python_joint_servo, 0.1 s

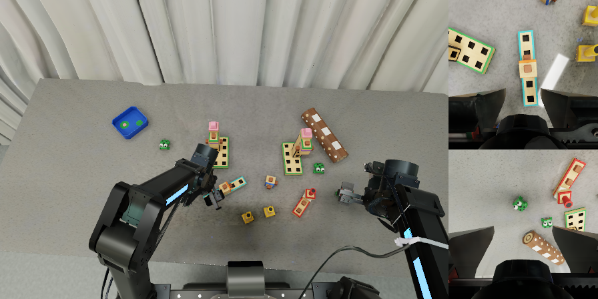R joints -19 72 46 -46 0 0, 246 -334 193, 28 -8 -96, 32 95 1, 79. L joints -24 111 58 -22 8 -137, 329 78 89, 17 -21 -96, -92 -39 -7, 52. Camera 55 30 936, 43 1 -90, -1 -100 -2
right.servo_j([-0.324, 1.262, 0.810, -0.805, 0.002, 0.002])
right.gripper.move(0.079)
left.servo_j([-0.414, 1.941, 1.013, -0.390, 0.143, -2.398])
left.gripper.move(0.052)

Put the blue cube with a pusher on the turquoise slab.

left.servo_j([-0.452, 1.991, 1.122, -0.582, -0.002, -2.339])
left.gripper.move(0.054)
